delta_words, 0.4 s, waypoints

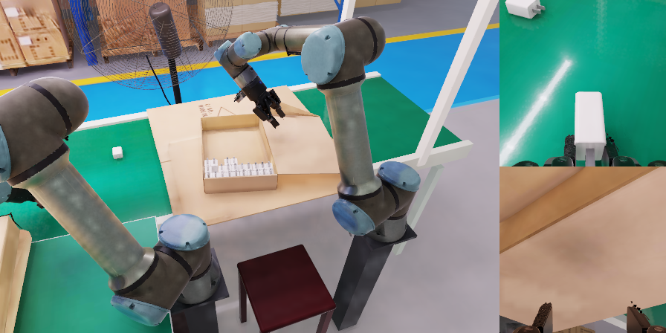R 110 742 1069, 64 71 -30, 43 0 91, 60. L -627 869 805, 47 73 50, 69 5 -72, 22. Camera 906, 0 67 74, 100 -1 0

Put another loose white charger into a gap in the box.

R open 1 L up 18 away 1 tipaway 2 cw 8 tipleft 8 close 22
